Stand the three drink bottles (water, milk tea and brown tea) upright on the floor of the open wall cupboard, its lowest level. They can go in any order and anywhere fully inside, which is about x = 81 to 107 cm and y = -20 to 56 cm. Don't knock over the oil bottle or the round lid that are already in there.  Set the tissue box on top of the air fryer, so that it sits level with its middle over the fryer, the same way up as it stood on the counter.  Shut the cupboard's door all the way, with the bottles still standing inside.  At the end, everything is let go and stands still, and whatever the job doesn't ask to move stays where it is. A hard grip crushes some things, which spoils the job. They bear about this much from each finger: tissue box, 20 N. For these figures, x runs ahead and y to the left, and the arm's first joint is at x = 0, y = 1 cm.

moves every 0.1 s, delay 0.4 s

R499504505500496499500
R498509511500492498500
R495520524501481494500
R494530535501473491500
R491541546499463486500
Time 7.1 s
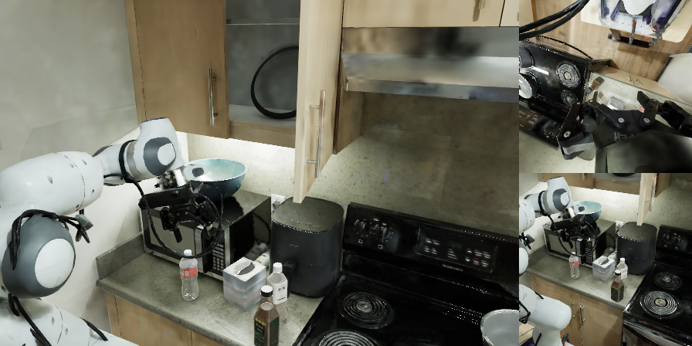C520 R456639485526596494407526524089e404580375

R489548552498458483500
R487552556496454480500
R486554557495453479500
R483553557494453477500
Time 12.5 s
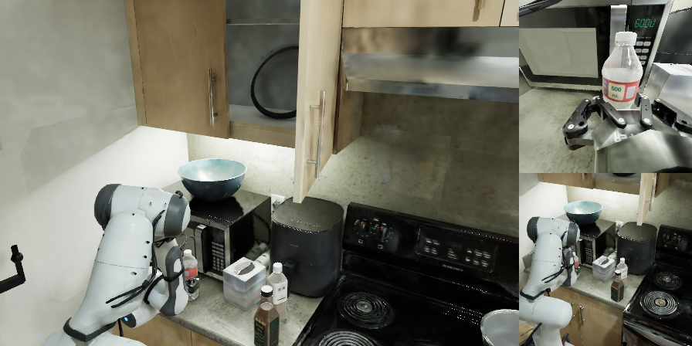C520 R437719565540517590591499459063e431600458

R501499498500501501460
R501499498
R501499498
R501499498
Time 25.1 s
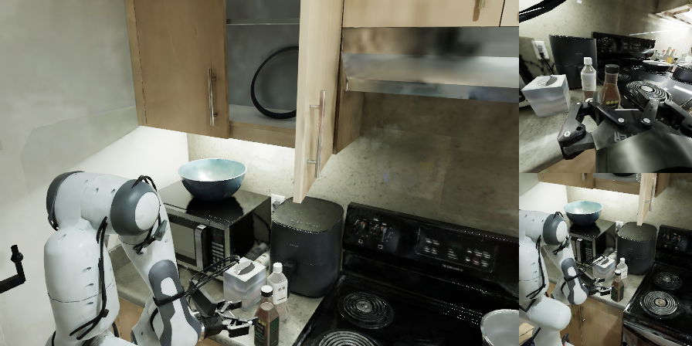C520 R494701489583515554555495417089e427577418

R494507505503497505500
R494507504502497505500
R494508502502498504500
R496507500501499504500
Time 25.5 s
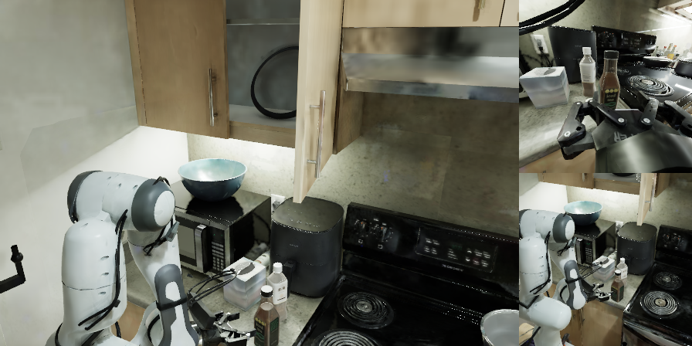C520 R493708487582516554556495417089e431580427

R497506499
R498504500
hold
hold
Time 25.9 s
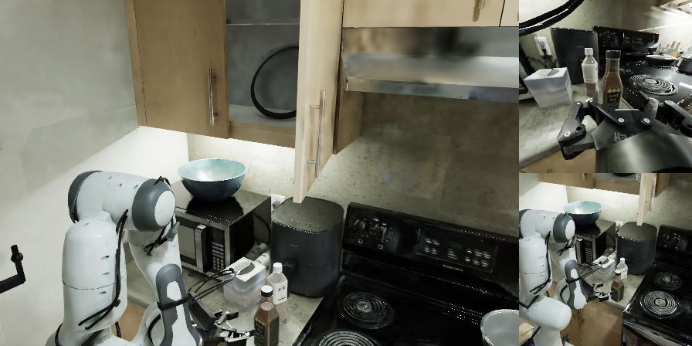C520 R492709488581516556557499418089e431580427

hold
hold
hold
R501498500
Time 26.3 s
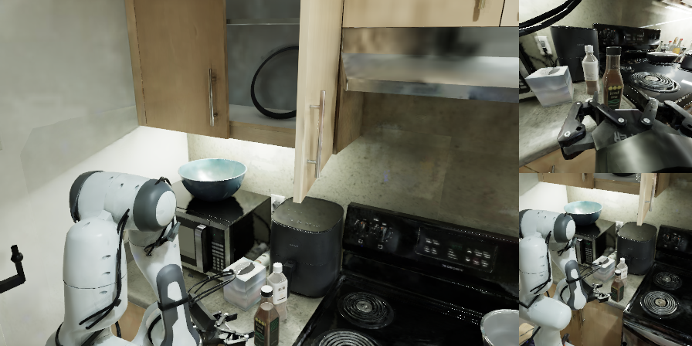C520 R491710488580518557558500418089e431581428

R501498500
R501498500
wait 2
R507504505
R514509510
R526518520
R537527526
R542530527498501500500
R542530526
R538526523
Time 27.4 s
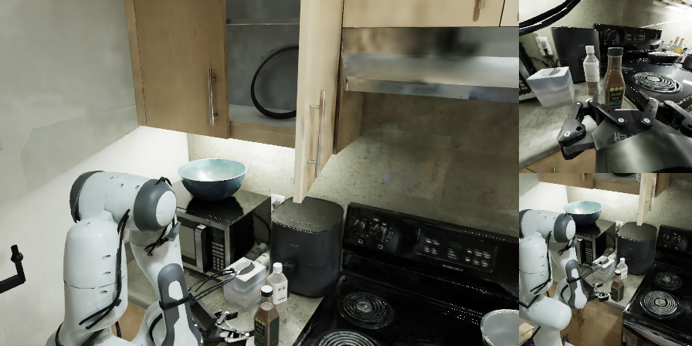C520 R492710490580517558558501419089e432581429

R533521520
R523515513
R514512507
R507510502
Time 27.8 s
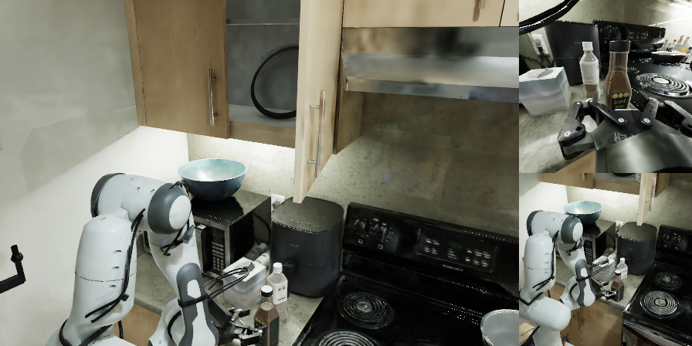C520 R503714498580517557558501419089e438585435

R504509500
R503508499498500499460
R503507499498500499460
R503507499498500499460
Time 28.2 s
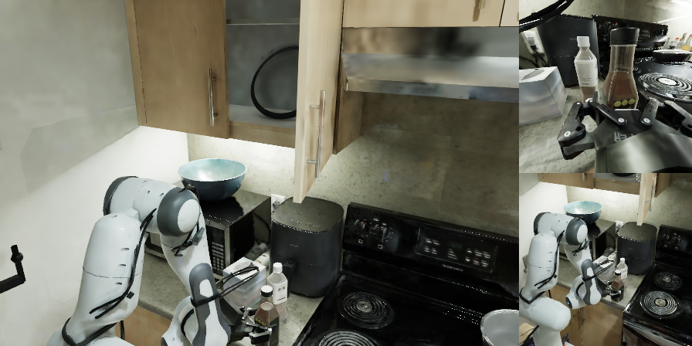C520 R509716502580517557558501418089e442588439

R503505499499500499460
R502503500499500499460
R502503499499500499460
R501503499499500499460
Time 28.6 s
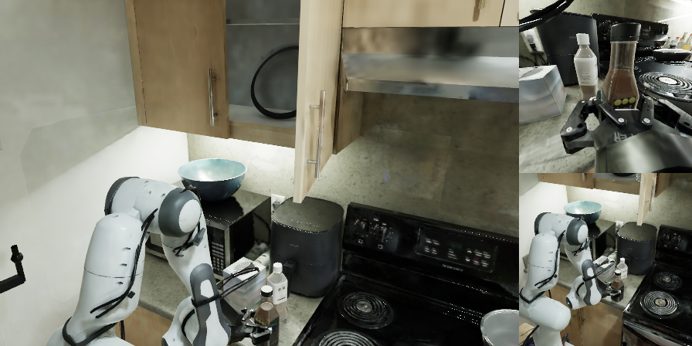C520 R509717502580518557558501418073e443589440

R501503499
R501503498
R501503498
R500503498
